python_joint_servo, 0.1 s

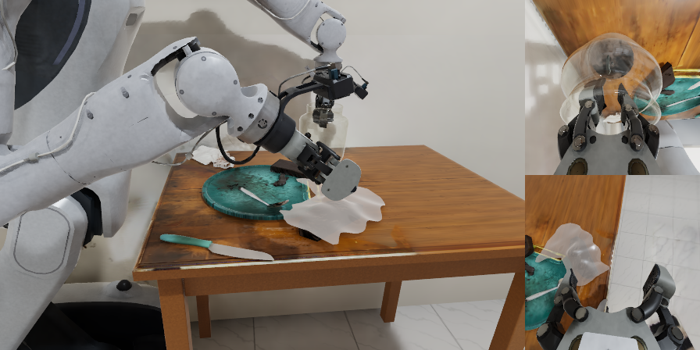R joints -90 -79 93 -127 -76 -2 65, 450 -246 161, 80 12 -59, 15 -99 0, 121. L joints -17 -91 98 -36 -94 -14 -61, 569 259 117, 0 1 -100, -17 -98 0, 19. Camera 282 -727 364, 10 92 -38, 99 -11 0
right.servo_j([-1.567, -1.371, 1.622, -2.222, -1.328, -0.043, 1.126])
right.gripper.move(0.121)
left.servo_j([-0.295, -1.596, 1.706, -0.635, -1.634, -0.244, -1.064])
left.gripper.move(0.019)

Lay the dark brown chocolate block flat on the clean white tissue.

left.gripper.move(0.020)
